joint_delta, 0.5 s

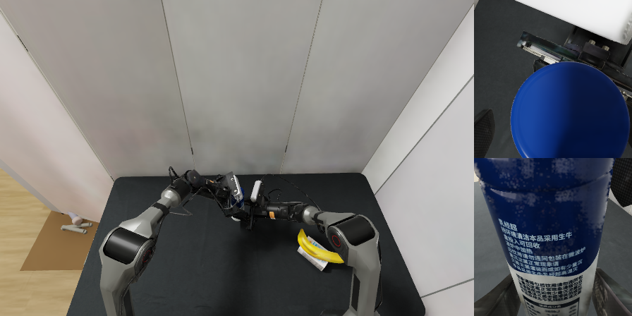R joints 20 119 -62 -74 -48 39, 385 5 116, 28 88 -39, 95 -31 -2, 51. L joints -23 113 -87 -47 51 80, 388 6 179, 13 -68 -73, -98 -21 2, 100. Camera -63 28 948, 64 -3 -76, -3 -100 1

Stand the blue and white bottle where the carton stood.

R498500494495495504460 L499500497500500500460
